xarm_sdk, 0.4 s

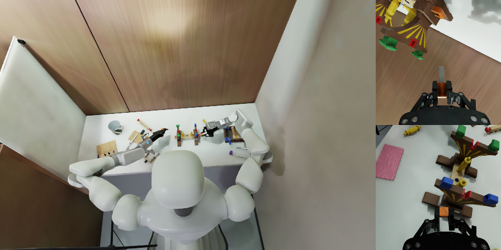R 521 -154 90, -4 78 -63, 93 26 25, 13. L 551 117 132, 72 -62 -32, 41 75 -53, 14. Camera -136 -29 1298, 52 -2 -85, -7 -100 -3
right.set_servo_cartesian([520.6, -153.8, 90.4, 157.9, -47.3, 122.1])
right.set_gripper_position(163)
left.set_servo_cartesian([550.7, 116.8, 131.7, -121.1, 51.9, -156.0])
left.set_gripper_position(165)

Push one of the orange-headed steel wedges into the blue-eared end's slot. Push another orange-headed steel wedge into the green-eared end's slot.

right.set_servo_cartesian([541.8, -152.3, 95.5, 175.2, -54.0, 96.5])
right.set_gripper_position(0)
left.set_servo_cartesian([551.0, 105.0, 135.3, -133.7, 60.2, -181.0])
left.set_gripper_position(0)
